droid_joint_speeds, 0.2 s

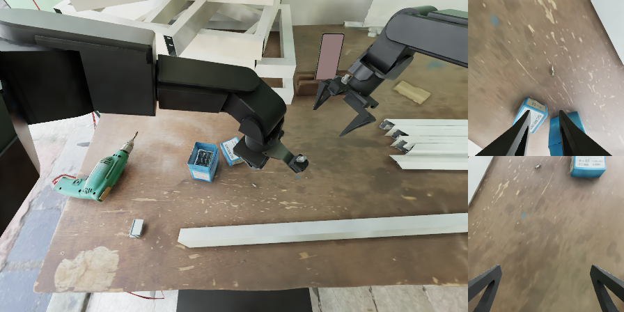R joints -73 37 87 -66 0 79 -20, 568 -216 142, -22 42 -88, 89 46 -1, 99. L joints 73 -11 -103 88 56 -43 -67, 462 -22 116, 2 0 -100, -80 60 -2, 31. Torso joints 14. Base. Camera 217 25 560, 51 1 -86, 0 -100 -2

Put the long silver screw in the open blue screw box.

[0.00, 0.00, 0.00, 0.00, 0.00, 0.00, 0.00, 0.01, -0.26, 0.04, -0.09, -0.19, -0.36, 0.02, 0.20, 0.68, 0.000, 0.000, 0.000, 0.00]
